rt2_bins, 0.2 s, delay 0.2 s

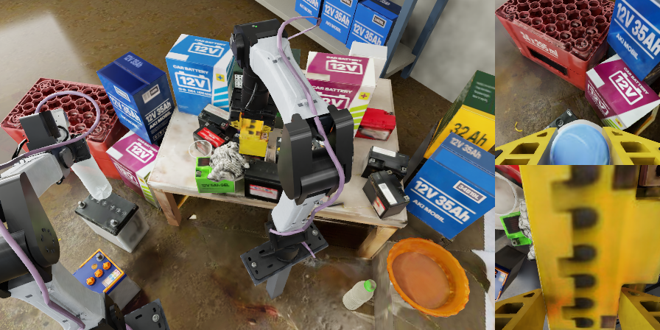R 241 -244 285, 8 3 -100, -59 -81 -7, 48. L 473 169 196, 77 -6 -64, -8 -100 -1, 30. Camera -204 2 850, 51 -27 -82, -47 -88 0

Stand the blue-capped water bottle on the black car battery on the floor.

0 143 145 128 129 127 129 240 129 134 112 129 128 131 255
